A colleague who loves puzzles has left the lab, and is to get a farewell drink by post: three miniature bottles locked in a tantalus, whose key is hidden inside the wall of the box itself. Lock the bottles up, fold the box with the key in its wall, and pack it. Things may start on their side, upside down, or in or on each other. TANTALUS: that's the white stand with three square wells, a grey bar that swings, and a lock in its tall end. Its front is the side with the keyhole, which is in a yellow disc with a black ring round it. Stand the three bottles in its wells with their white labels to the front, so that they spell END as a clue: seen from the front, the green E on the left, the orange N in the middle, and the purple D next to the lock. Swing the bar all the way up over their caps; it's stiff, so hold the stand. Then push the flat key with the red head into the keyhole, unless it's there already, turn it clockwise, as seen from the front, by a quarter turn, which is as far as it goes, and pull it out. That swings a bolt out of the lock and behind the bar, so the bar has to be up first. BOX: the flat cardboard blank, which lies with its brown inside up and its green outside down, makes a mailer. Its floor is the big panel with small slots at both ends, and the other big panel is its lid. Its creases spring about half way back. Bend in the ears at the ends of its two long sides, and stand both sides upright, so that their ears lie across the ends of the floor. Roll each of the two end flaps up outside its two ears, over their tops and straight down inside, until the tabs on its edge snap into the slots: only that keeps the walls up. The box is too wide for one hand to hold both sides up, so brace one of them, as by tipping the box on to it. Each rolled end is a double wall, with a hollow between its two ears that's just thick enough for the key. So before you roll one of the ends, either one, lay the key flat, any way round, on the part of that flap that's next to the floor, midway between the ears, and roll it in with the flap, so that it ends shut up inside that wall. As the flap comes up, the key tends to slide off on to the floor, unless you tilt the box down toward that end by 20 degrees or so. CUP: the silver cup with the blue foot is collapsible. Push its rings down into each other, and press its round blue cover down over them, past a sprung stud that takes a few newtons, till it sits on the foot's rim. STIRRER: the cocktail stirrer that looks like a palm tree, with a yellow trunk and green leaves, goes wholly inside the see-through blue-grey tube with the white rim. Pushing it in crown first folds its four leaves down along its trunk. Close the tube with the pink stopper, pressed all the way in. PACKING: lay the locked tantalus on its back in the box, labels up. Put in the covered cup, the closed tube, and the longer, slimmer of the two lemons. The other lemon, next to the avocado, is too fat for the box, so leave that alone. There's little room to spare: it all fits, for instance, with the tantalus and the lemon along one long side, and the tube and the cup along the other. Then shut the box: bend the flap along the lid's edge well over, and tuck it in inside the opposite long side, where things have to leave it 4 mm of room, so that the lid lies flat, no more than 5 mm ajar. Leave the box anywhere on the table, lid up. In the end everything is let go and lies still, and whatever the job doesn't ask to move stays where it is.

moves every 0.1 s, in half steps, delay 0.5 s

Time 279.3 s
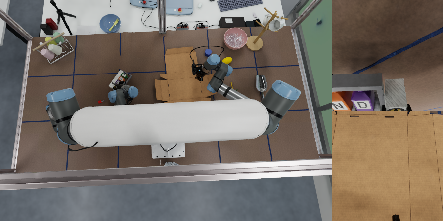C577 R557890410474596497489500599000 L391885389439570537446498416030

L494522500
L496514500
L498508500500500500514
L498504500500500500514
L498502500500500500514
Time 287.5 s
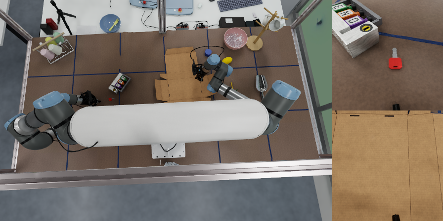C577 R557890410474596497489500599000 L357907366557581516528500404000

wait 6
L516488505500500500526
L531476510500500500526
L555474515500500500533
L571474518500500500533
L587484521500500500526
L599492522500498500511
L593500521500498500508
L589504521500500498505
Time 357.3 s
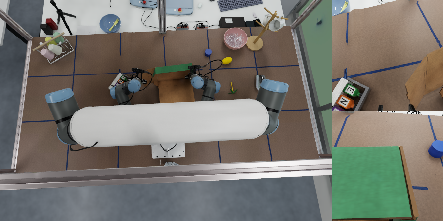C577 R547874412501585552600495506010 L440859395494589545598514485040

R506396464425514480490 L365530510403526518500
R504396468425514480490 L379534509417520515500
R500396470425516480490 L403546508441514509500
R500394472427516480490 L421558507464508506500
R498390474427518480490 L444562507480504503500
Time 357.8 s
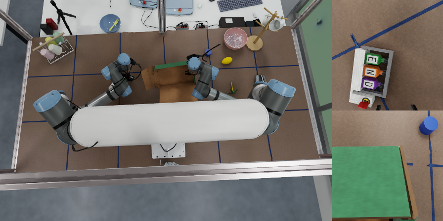C577 R549858405514598516599484505010 L414865396482598491590513459046

R495388476427518480490 L458560506490502501500
R495386480427520480490 L474546504
R493384482429520478490 L482532503
R493398484437518480490 L490520499
R493412488447516483490 L494510500
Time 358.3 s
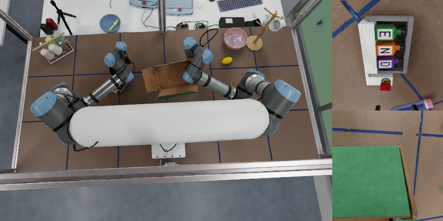C577 R551843400526594477597475506010 L397872397472585456585501447048

R493438490465512490490 L498506500
R494460494478508493490
R496478496488504497490
R498488498494502498490
R498494500
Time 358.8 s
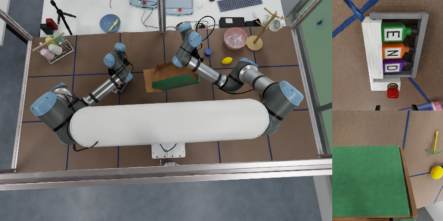C577 R550827397532576443594467508010 L393878398471584454585500447048

hold
hold
hold
hold
hold
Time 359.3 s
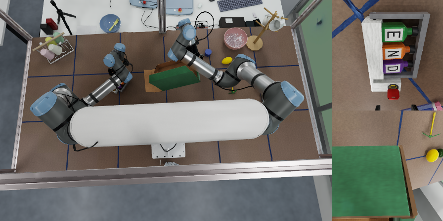C577 R550821396532567433593464509010 L393878398471584454585500447048

hold
L491524485
L482548473
L472578456502500500492
L465598446502500500492
L469592448502500500492
L473582454
L480556469
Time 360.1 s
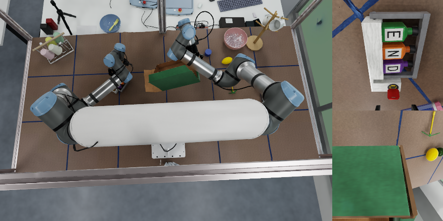C577 R550820396532566432593464509010 L393879397471584454585500447048

L487536481
L493520490500500500460
L496510494500500500460
L498506498500500500460
hold
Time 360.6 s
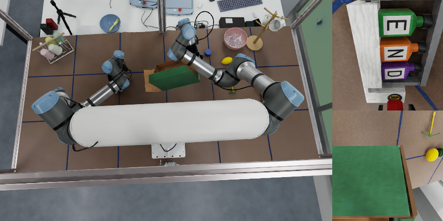C577 R550820397532567433593464509010 L388891390471584454585500447040

L498502500500500500470
L498502500500500500475
L498502500500500500475
L498502500500500500475
hold
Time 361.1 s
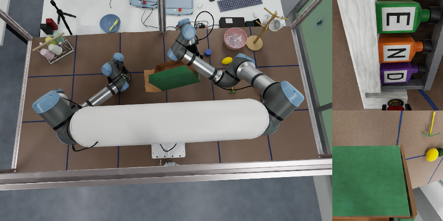C577 R550820396532567433593464509010 L387895389471584454585500447028

hold
hold
hold
hold
hold
hold
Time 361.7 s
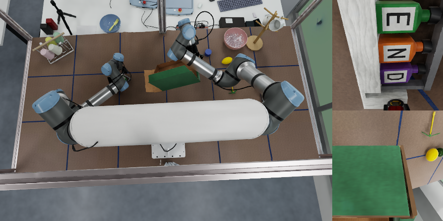C577 R550820396532566433593464509010 L387895389471584454585500447025

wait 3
L498502500500516500490
L500502500500534500490
L500502498498560500490
L500502498498582500490
L500502498498598502490
L500502498500606502490
L500502498500610502490
L500502498500612500490
L498502498500612500490
L498502498500612500490
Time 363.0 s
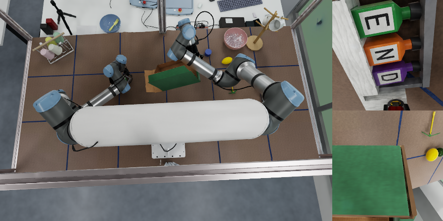C577 R550820396532566433593464509010 L387895389462584461572500430025

L498502500500612502490
L498502500500612502490
L498502500500600502490
L498502500500590502490
L498502500500580502490
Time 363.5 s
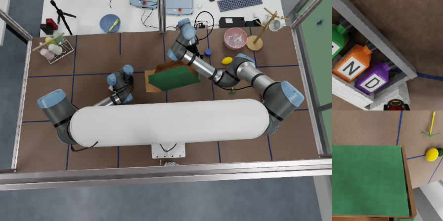C577 R550820396532566433593464509010 L387895389447584488522500403025

L498502500500574500490
L498502500500562500490
L500502500500554500490
L500502500500538500490
L500502500500524502490
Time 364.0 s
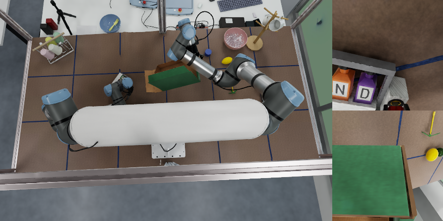C577 R550820396532566433593464509010 L387895389449584517468500405025

L500502500500514500490
L498502500500508500490
hold
hold
hold
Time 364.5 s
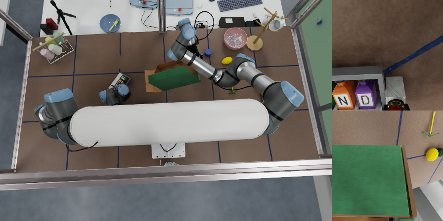C577 R550820396532566433593464509010 L387895389457584532441500420025

hold
hold
hold
L500488500500494502490
L500476500500488502490
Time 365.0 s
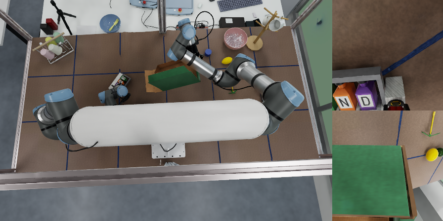C577 R550820396532566433593464509010 L387895389458584534437500422025

L498454500500488502490
L502434502500490500490
L502410504500494500490
L502392504
L506378504
L510370503
L530378504499494488490
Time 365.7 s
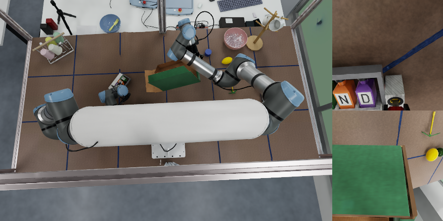C577 R550820396532566433593464509010 L387893388457584533439500421025

L546386503495490478490
L584398505490482457490
L616406507485474441490
L652408509480466425490
L680406510477462413490
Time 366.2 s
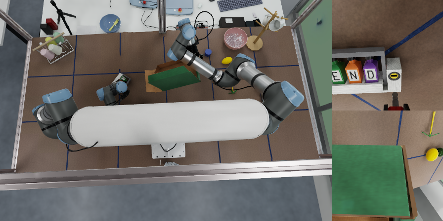C577 R550820396532566433593464509010 L388878389456584532441499419025

L700402512476458404490
L710400512474458400490
L712400512474456398490
L714398512472456396490
L714396510472456396490
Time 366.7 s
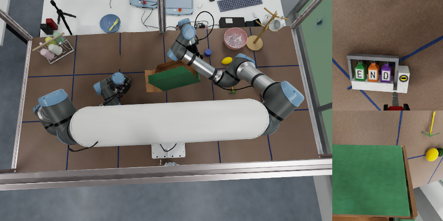C577 R550820396532566433593464509010 L401864389474594523451507413025

L712396510472458396490
L696402509474460404490
L680408506475464410490
L642424504480472429490
L610440502483478443490
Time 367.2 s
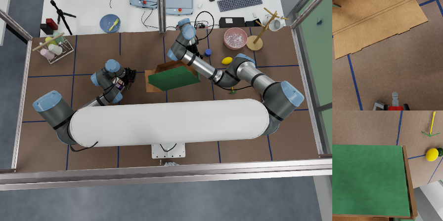C577 R550820396532566433593464509010 L432850391521597509478514403025

L572460500488486463490
L544476501493492478490
L524486501497496488490
L514492501498498494490
L508494502
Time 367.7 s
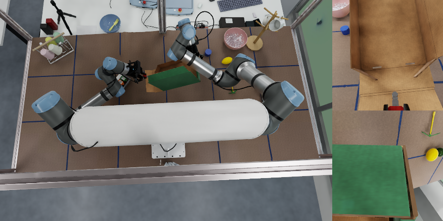C577 R550820396532566433593464509010 L461837392563577507504506400025

L506496502
L504498502
hold
hold
hold
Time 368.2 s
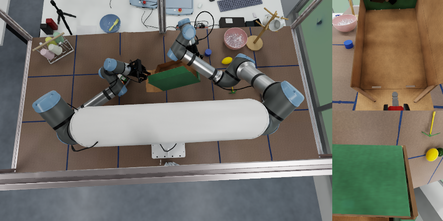C577 R550820396532566433593464509010 L468833392572569507509501400025

hold
L508524500500500494490
L518546499501500486490
L530570500501500478490
L538588500500498472490
L540594500500498472490
L542594500500498470490
L536580498499500478490
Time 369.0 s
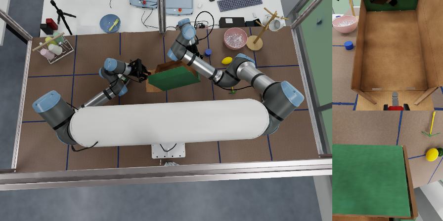C577 R550820396532566433593464509010 L469833393573568507509501400025

L530566498499500484490
L524552499498500492490
L520544499
L514532499
L508520500
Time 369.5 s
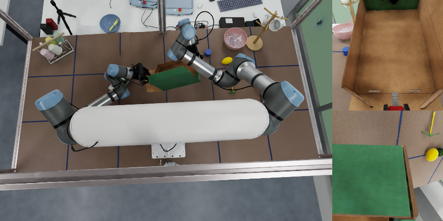C577 R550820396532566433593464509010 L474846393581558508510500401025

L504512500500500498514
L502506500500500498513
L502502500500500500513
L500500498500500500513
L500500498500500500512
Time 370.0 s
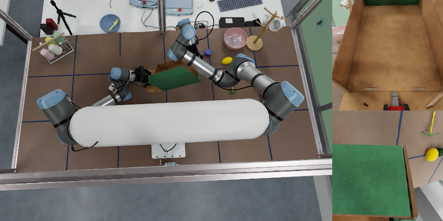C577 R550820396532566433593464509010 L478854393584554508510499401025

hold
hold
hold
hold
hold
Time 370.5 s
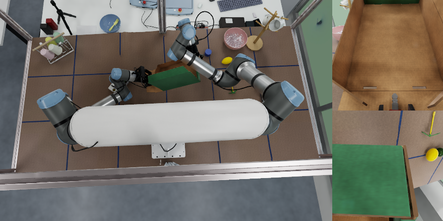C577 R550820396532566433593464509010 L478855393584554508510499401039

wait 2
L490488499
L482476499
L472462498
L464452500
L464452500
L468456500
L476468501
L484478501
L490488501
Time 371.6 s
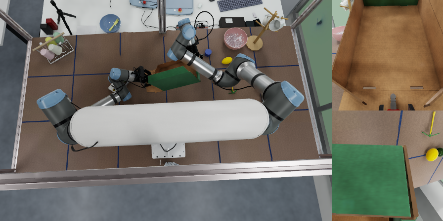C577 R550820396532566433593464509010 L477852392584554508510499401038

L494492502
L498496502
hold
hold
hold
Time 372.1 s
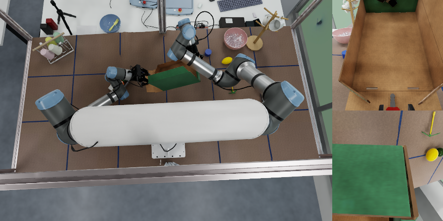C577 R550820396532566433593464509010 L473847392584554508510499401038

hold
L486488499
L468474496
L458472496492494500500
L452472495482488499500
L450486495458474496500
L448498495438460494500
L448510495420448493500
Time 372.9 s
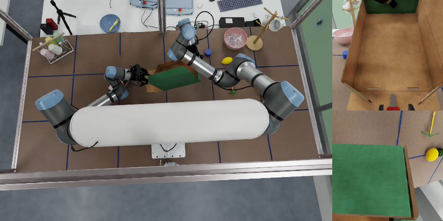C577 R550820396532566433593464509010 L472845392584554508510499401038

L446518495408440493500
L444524495400436492500
L444528495398434490500
L442532495396434490500
L442532495396434490500
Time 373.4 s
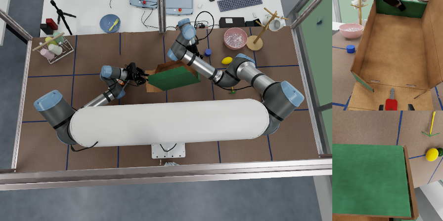C577 R550820396532566433593464509010 L465843392584554508520484403038

L444532495396434492500
L444532495396434492500
L452530495404438492500
L460528496412444493500
L474540496436458494500
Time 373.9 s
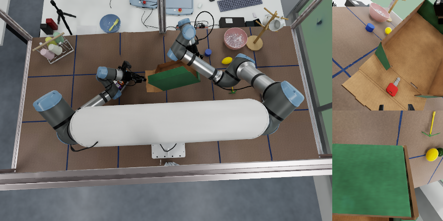C577 R550820396532566433593464509010 L457846391583554508545440434038

L486552497456472495500
L504578498474484498500
L518600499486492499500
L526598500494496500500
L528592500
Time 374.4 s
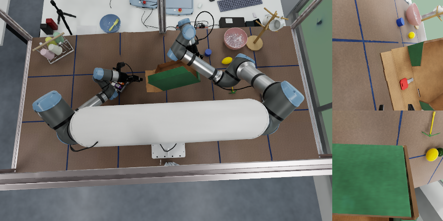C577 R550820396532566433593464509010 L449851390583555507555417489038

L522566499
L514544499
L520512499
L528488500
L536470502
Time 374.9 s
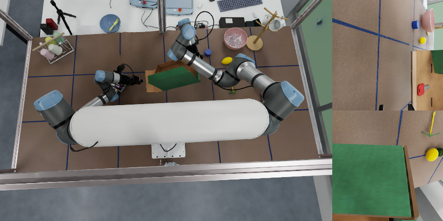C577 R550820396532566433593464509010 L450862390583555507555417506038

L544458503
L544448503
L544442503
L542438502
L542436504
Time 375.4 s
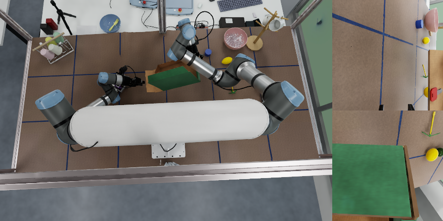C577 R550820396532566433593464509010 L453867390583555508555417507038

L542440504
L542446504
L530476502500500492500
L518508501501500484500
L514534501501500480500
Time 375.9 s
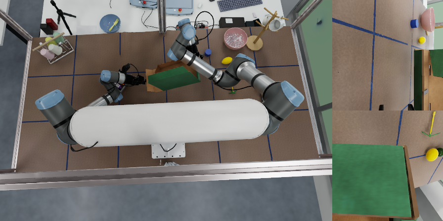C577 R550820396532566433593464509010 L459860391583555508555417507038

L514554499501500478500
L520564499501500478500
L528570498501500478500
L530566498501500480500
L530562498501500482500
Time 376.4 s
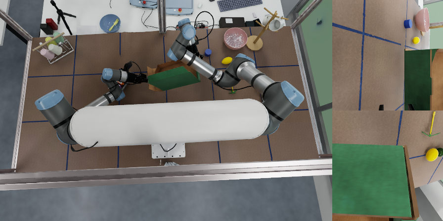C577 R550820396532566433593464509010 L464855392585553508553415507038

L532534500501500488500
L534510500500500492500
L532482500500500498500
L528464500500500502500
L524452499500502506500
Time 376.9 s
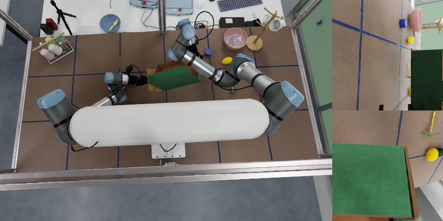C577 R550820396532566433593464509010 L467864392590543508543410506038

L524442499499502510500
L522440501499502514500
L522442501499500516500
L524448501499500518500
L526452502499500520500
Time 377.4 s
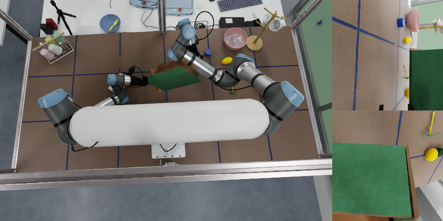C577 R550820396532566433593464509010 L471865392591540509540409506038

L528458502499500520500
L528462502499500520500
L522472501499502514500
L516478501499502510500
L514482501
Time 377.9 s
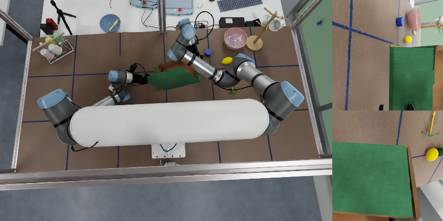C577 R550820396532566433593464509010 L475857392588547508546412506038

L512484499
L510488499
L508490498
L508490498
L508490498
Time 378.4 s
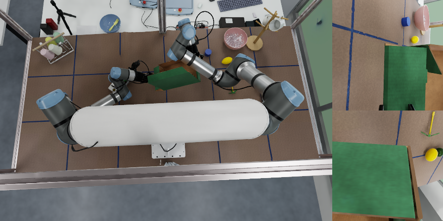C577 R550820397533566433593463509010 L477853393583555507555416507038

L508490498
L508490498
L508490498
L508490498
L508490498
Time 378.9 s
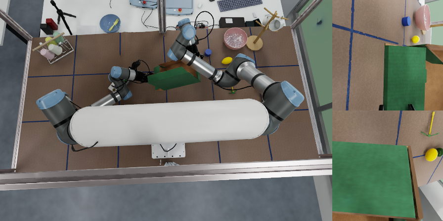C577 R550820397533566433593463509010 L478853393583556507555417507038

L508490498
L508490498
L496496500
L486502501502502496500
L474508502504502496500
L464516504504502496500
L452524503504502496500
L446528503
L438532500502502494500
L432536498502502492500
L432536496501502490500
L434536494501500490500
L450526495500500492500
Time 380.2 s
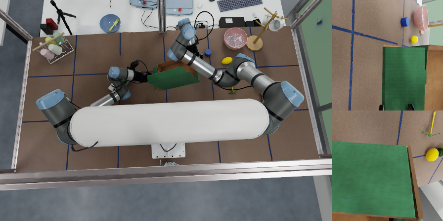C577 R550820397532567433593464509010 L474854394584554507554416505038

L466518496
L480510499
L490506499
L494504502
L496502502
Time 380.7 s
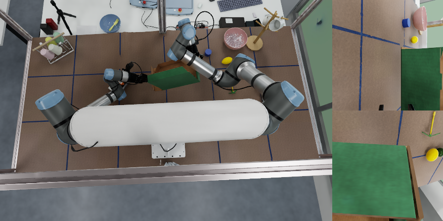C577 R550820397532567433593464509010 L465859393586551507551414504038

hold
hold
hold
hold
hold
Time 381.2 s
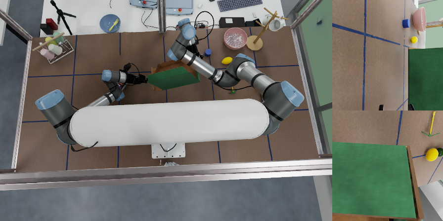C577 R550820396532566433593464509010 L462860393587549507549413504038

L512514501500500496500
L522528501500500492500
L534542502501500486500
L542554500501502482500
L542552502501502482500
L538550502501502482500
L542530502501502486500
L544512501501500490500
L546498501
